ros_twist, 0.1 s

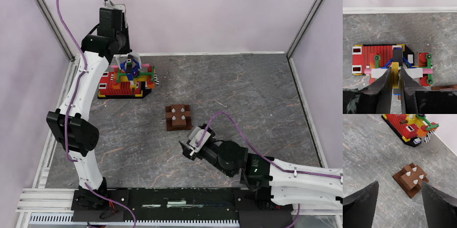R 164 -21 241, 67 73 -13, 73 -60 33, 60. L 500 206 316, 82 -1 -57, 0 -100 1, 9. Camera -172 6 956, 50 3 -86, 1 -100 -3

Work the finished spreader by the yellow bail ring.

right_twist: {linear: {x: 0.000, y: 0.000, z: 0.000}, angular: {x: 0.00, y: 0.00, z: 0.00}}
right_gripper: {position: 0.060}
left_twist: {linear: {x: -0.112, y: -0.161, z: -0.003}, angular: {x: 0.03, y: 0.04, z: -0.01}}
left_gripper: {position: 0.000}
